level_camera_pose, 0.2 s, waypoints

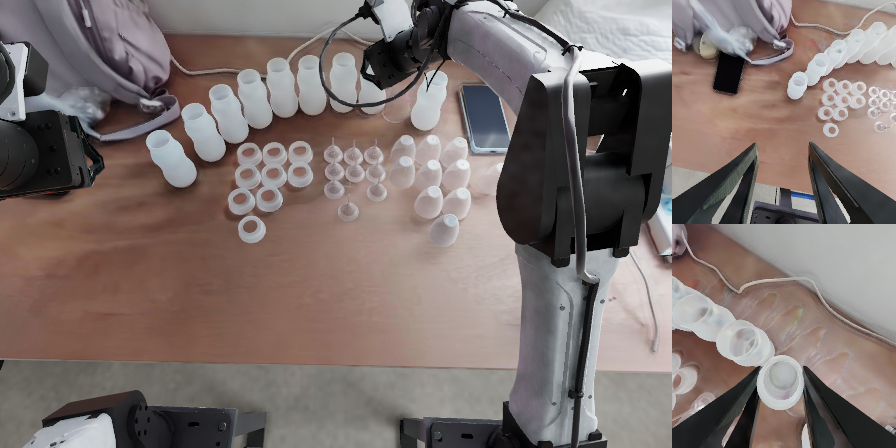R 66 469 529, -42 74 53, 79 0 62, 42. L -291 335 233, -9 86 49, 98 0 18, 52. Camera 564, 0 90 43, 100 1 0
R517617382458574553579500562042 L427584308491586549598500518052

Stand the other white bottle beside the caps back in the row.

R517618383458574553579500562059 L427584308491586550598500517053
